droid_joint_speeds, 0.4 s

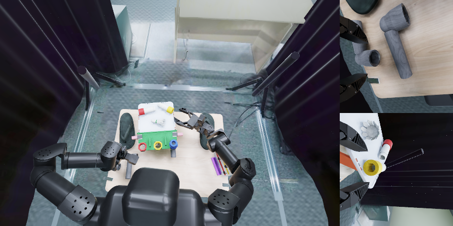R joints -40 -40 65 -69 -53 -23 34, 560 -79 193, 47 88 -6, 88 -48 1, 68. L joints -76 64 -117 -136 -16 62 -75, 239 288 68, -21 22 -95, -93 25 26, 68. Camera 58 -46 1233, 44 1 -90, 5 -100 1

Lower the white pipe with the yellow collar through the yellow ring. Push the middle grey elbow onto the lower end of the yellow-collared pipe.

[-0.11, 0.19, 0.01, 0.15, 0.02, 0.10, 0.01, 0.28, 0.16, -0.03, -0.01, 0.15, 0.04, -0.07, 0.20, 0.27]
